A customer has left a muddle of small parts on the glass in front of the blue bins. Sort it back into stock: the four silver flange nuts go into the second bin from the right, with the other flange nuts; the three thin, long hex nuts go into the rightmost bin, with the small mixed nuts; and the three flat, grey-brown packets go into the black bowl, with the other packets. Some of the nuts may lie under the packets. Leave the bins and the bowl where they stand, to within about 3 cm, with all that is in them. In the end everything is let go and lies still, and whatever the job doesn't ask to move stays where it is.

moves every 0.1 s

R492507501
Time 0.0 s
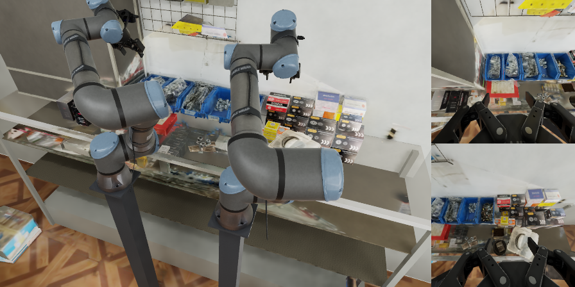C541 R562647509515587546595500469087 L407647567518587546594498467088

R484515502498500501500
R465533505495500502500
R448548507492500503500
R432563508487501504500
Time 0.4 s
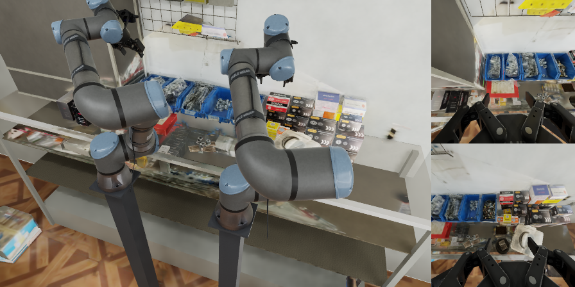C541 R555653510514589543595501469087 L407647567518587546594498467088

R422572509484501505500
R416578509482501506500
R413581509480501506500
R412584509479501506500
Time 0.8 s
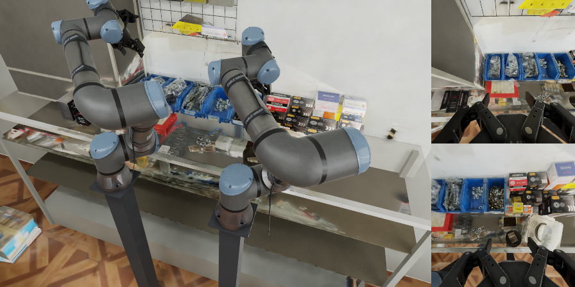C541 R538669512510594532595501468087 L407647567518587546594498467088

R412586508478501507500
R413588508478501507500
R414589508479501507500
R417591508481501506500
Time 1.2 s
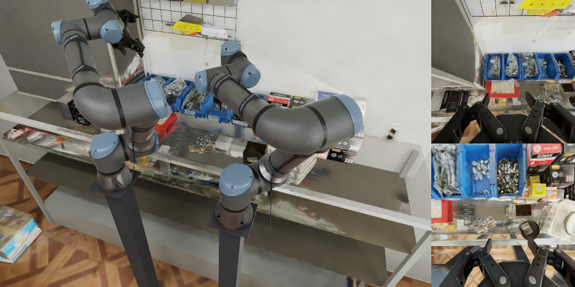C541 R514692515504599512594501467087 L407647567518587546594498467088

R419592508483501505500
R427588507488500503500
R435582507492500502500
R448568505496500501500
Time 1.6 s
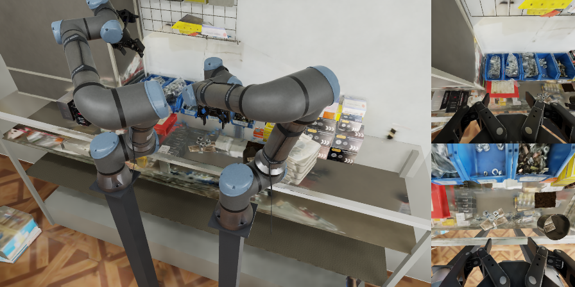C541 R496713518500600501594500467087 L407647567518587546594498467088

R460555504
R472539502
R481527502
R488516501
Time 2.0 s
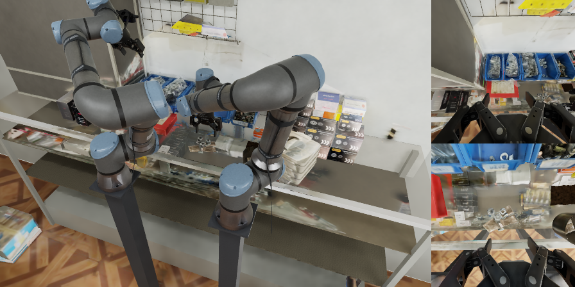C541 R488724518500600500594500467087 L407647567518587546594498467088

R493509500
R496505500
R498503500
hold
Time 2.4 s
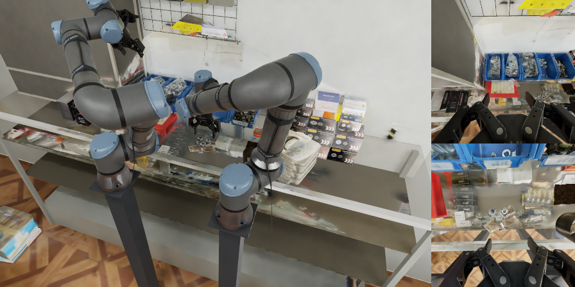C541 R487726518500600500594500467087 L407647567518587546594498467088

hold
hold
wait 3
R498502508500512500460
R495505515500525500460
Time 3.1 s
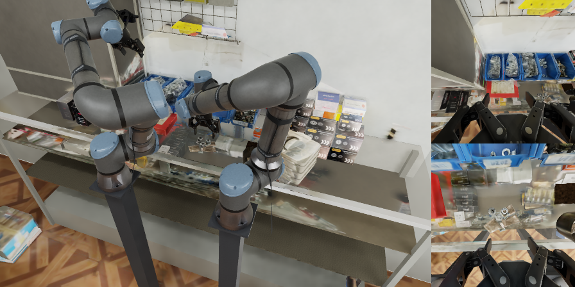C541 R487726519500600500593500464087 L407647567518587546594498467088

R492508524500545500460
R490510530500561500490
R489512533500573500466
R489513534500580500482
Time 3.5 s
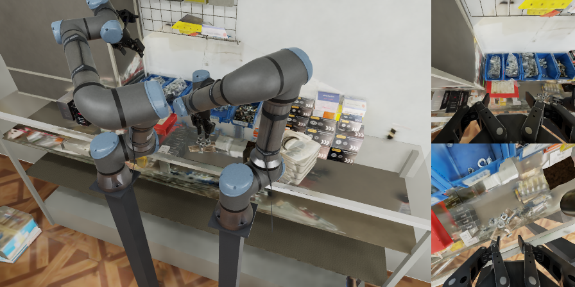C541 R485728524500600500574500433047 L407647567518587546594498467088

R488515536500584500495
R488517537500585500495
R489517534501570500500
R490516531501554500500
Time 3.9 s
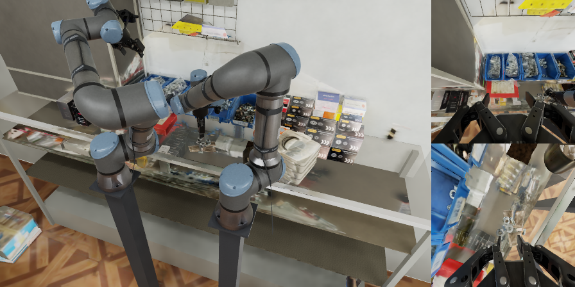C541 R482732532500600500514500401043 L407647567518587546594498467088

R492513524501535500500
R494510518500520500500
R496506512500511500500
R498503508500505500500
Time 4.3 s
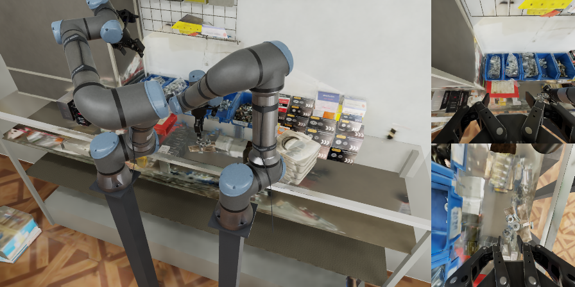C541 R480735538500600500486500401042 L407647567518587546594498467088

R499501505
R500500503
hold
hold
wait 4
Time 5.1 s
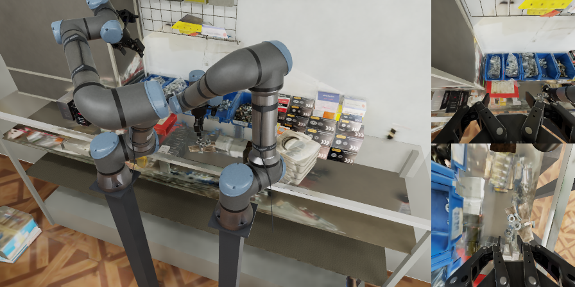C541 R480736539500600500484500401042 L407647567518587546594498467088

hold
R500509500
R500517500
R501522499
R501524499
R501522499
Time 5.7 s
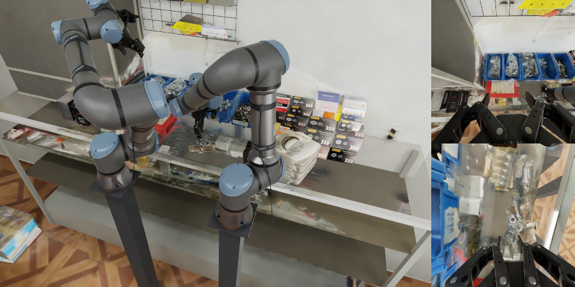C541 R480740539500600500484500401042 L407647567518587546594498467088

R501519499
R501515499
R501511499
R500508499
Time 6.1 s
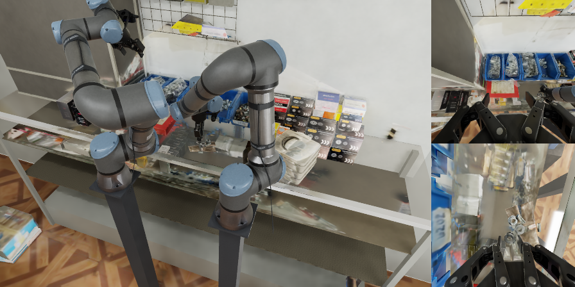C541 R480743539500600500484500401042 L407647567518587546594498467088

R500505499
R500503499500500500460
R500502499500500500460
R500501499500500500460
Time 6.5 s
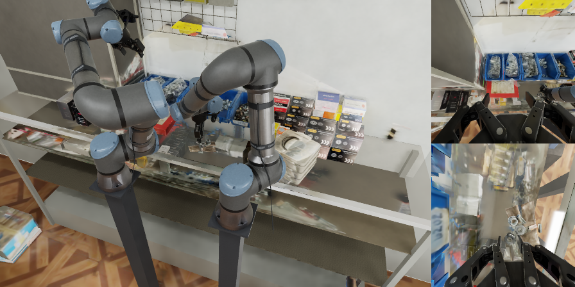C541 R480744539500600500484500401042 L407647567518587546594498467088

hold
R500501499500500500468
R500500499500500500476
R500500499500500500476
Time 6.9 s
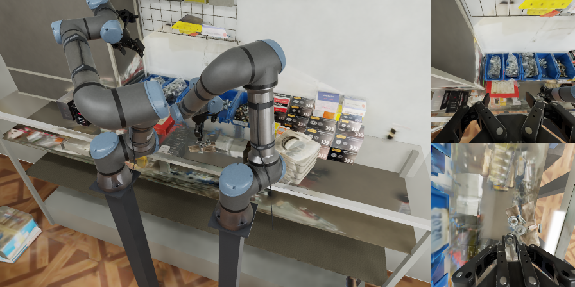C541 R480744539500600500484500401024 L407647567518587546594498467088

R501490499500500500476
R501480499
R502456502
R502434506
R509421522
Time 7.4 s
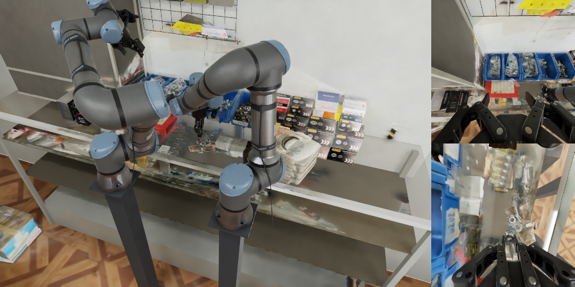C541 R480736539500600500484500401024 L407647567518587546594498467088

R517414537
R528428559
R537443576
R543465589
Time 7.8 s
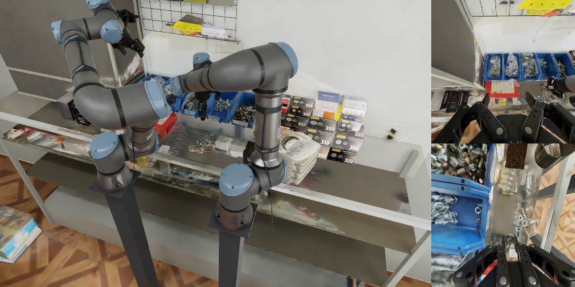C541 R485719552500600500484500401024 L407647567518587546594498467088

R547483596
R546506594
R544524590
R536539571
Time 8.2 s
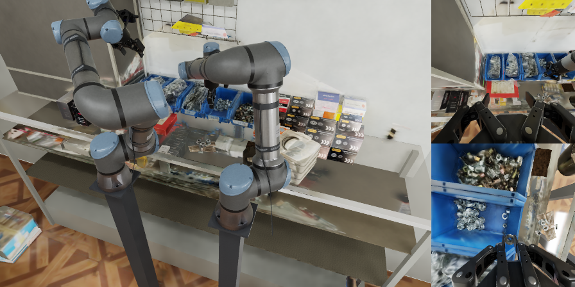C541 R495717572500600500484500401024 L407647567518587546594498467088

R527547553
R518544534
R511538521
R506529511
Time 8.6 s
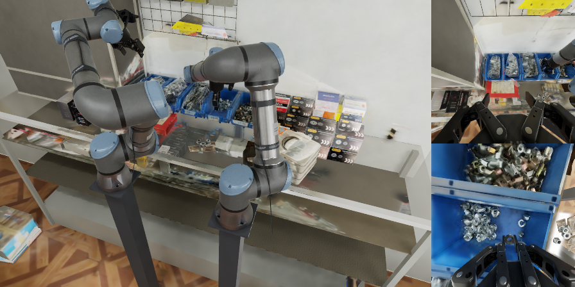C541 R501729584500600500484500401024 L407647567518587546594498467088

R503521506
R502513503500500500517
R501508502500500500517
R501504501500500500517
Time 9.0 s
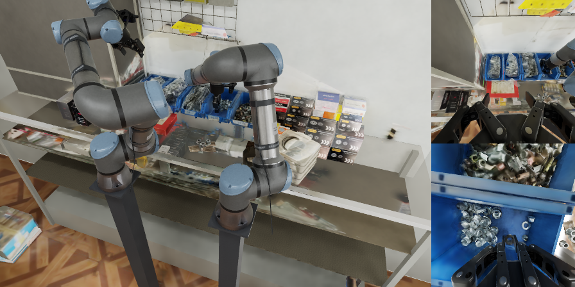C541 R501733585500600500484500401024 L407647567518587546594498467088

R501502501500500500517
R501500501500500500516
hold
hold
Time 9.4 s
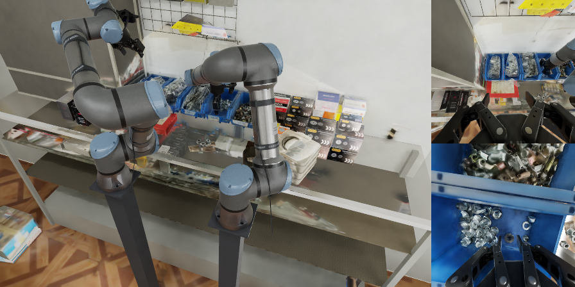C541 R501733585500600500484500401041 L407647567518587546594498467088

hold
R500489499
R499480498
R493459486
R487441475
R475442451500512500500
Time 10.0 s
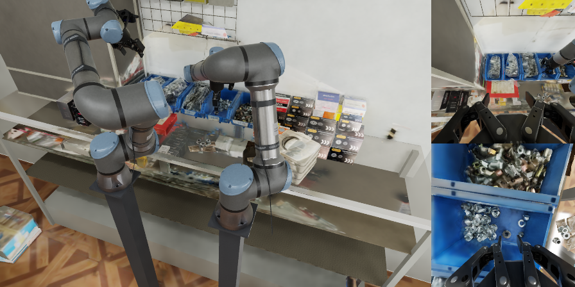C541 R501728584500600500484500401041 L407647567518587546594498467088

R465448431500524500500
R458471415500542500500
R453490405500556500500
R454517406500565500500
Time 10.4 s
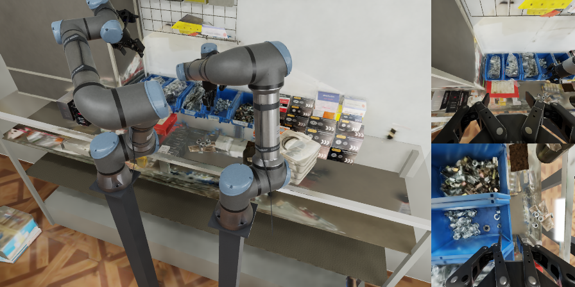C541 R492717567500600500461500408041 L407647567518587546594498467088

R456538410500569500500
R464553424500561500500
R471562437500551500500
R479557453500535500500
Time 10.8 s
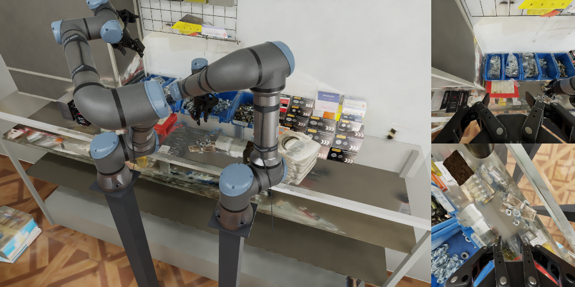C541 R482728546500600500417500444041 L407647567518587546594498467088

R485549467500522500500
R490535478500512500500
R494525486500506500500
R496515492
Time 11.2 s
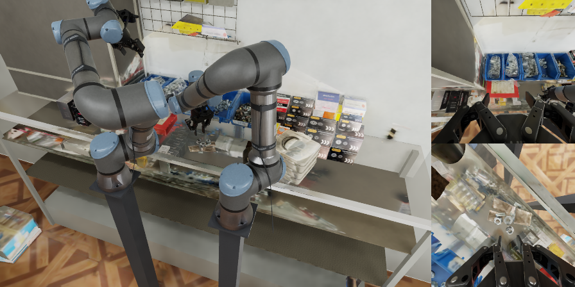C541 R479737540500600500410500456041 L407647567518587546594498467088

R498509495
R498505497
R499503498
R499502499
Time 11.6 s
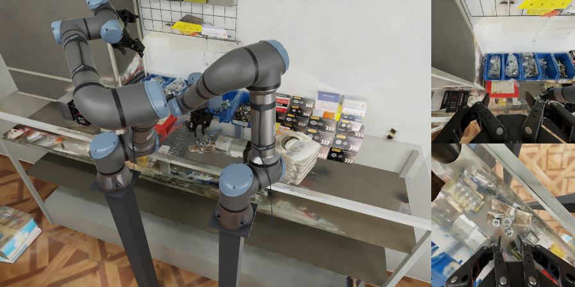C541 R479739539500600500410500457041 L407647567518587546594498467088

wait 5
R499508499
R498516499
R498521499
R499523500
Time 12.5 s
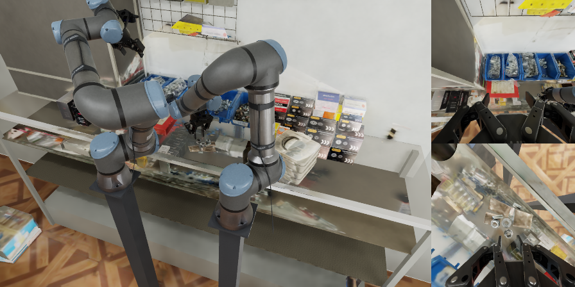C541 R478742538500600500410500457041 L407647567518587546594498467088

R499521500
R500518500
R500514500
R500511500
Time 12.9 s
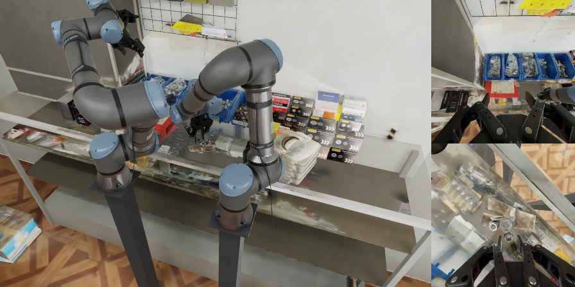C541 R478746538500600500410500457041 L407647567518587546594498467088

R500507500
R500504500
R500502500500500500460
R500501501500500500460
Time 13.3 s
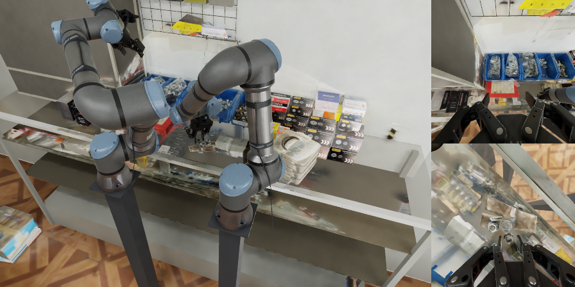C541 R478748538500600500410500457041 L407647567518587546594498467088

R500500501500500500460
hold
R500499501500500500470
R500499501500500500476
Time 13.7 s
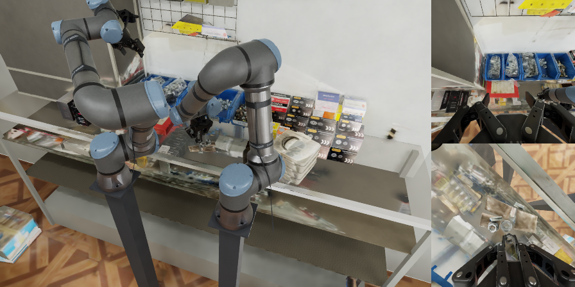C541 R478748538500600500410500457023 L407647567518587546594498467088

R500499500500500500476
R501500500500500500476
hold
R501489500
R500479500
R501453501500495500490
R501430503500491500490
R511415515500480500490
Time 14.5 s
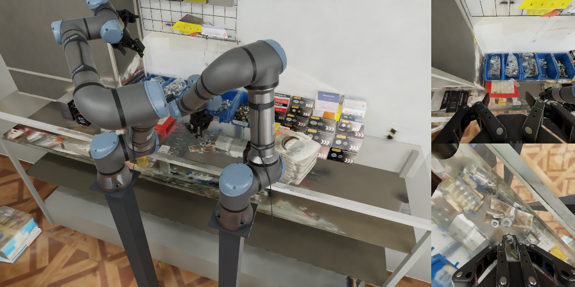C541 R478739539500600499411500454023 L407647567518587546594498467088

R520406527500472500490
R535420548501464500490
R548436565501458500490
R558458580501459500490
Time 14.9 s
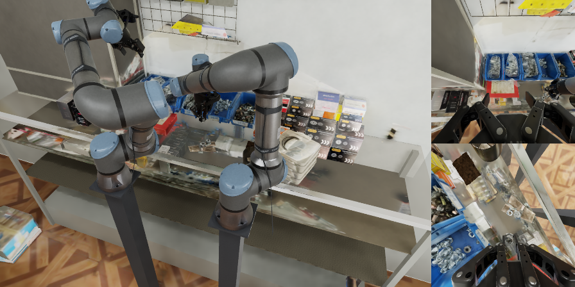C541 R485719549500600500427500432023 L407647567518587546594498467088

R565477589500460500490
R566501590500471500490
R565519589500480500490
R553537573500489500490
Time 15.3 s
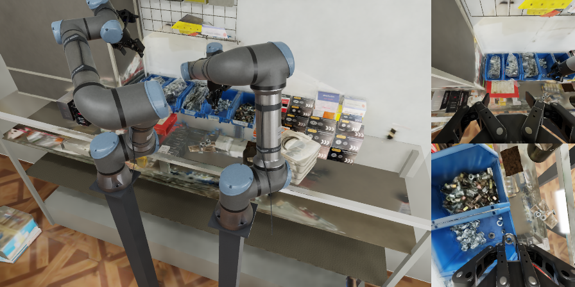C541 R500717571500600500448500415023 L407647567518587546594498467088

R542549557500495500490
R528548538
R517544523
R509534513
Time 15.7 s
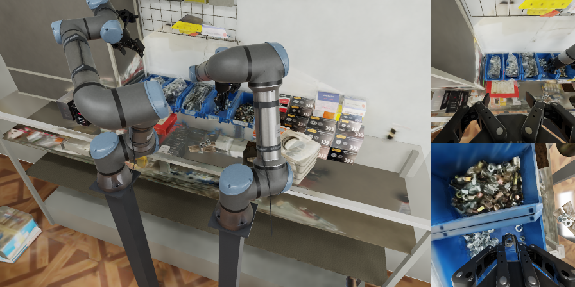C541 R508727581500600500451500413023 L407647567518587546594498467088

R505525507
R502516503500500500517
R501510501500500500517
R500506500500500500517
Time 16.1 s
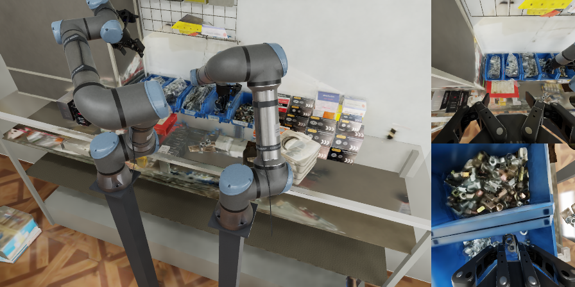C541 R509732583500600500451500413024 L407647567518587546594498467088

R500504500500500500517
R500503500500500500516
hold
hold
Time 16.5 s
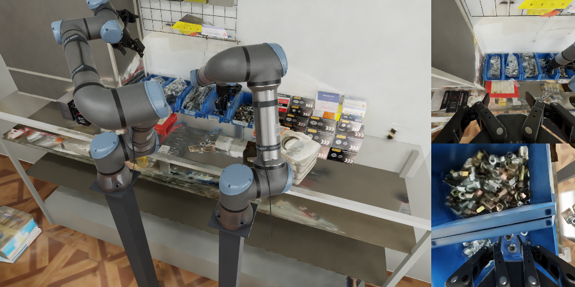C541 R509733583500600500451500413040 L407647567518587546594498467088

hold
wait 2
R500490499
R499480498
R495460487
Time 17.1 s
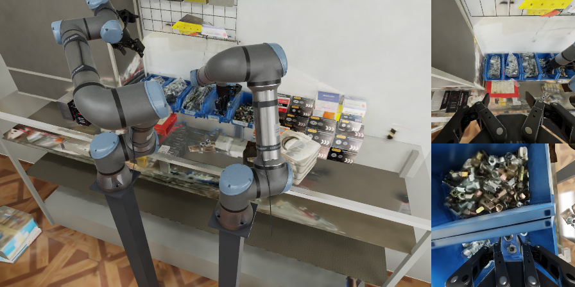C541 R509732582500600500451500413040 L407647567518587546594498467088

R490441476
R480441452
R472447432
R466468415
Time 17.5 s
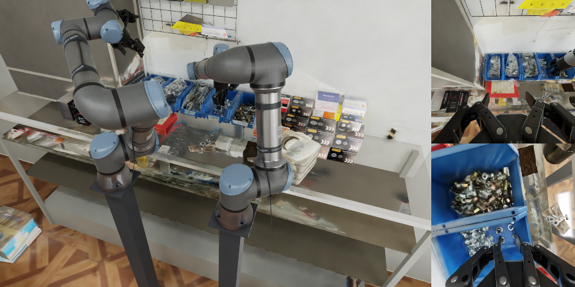C541 R506720575500600500451500413040 L407647567518587546594498467088

R462487404
R462512404
R463532407
R470545421
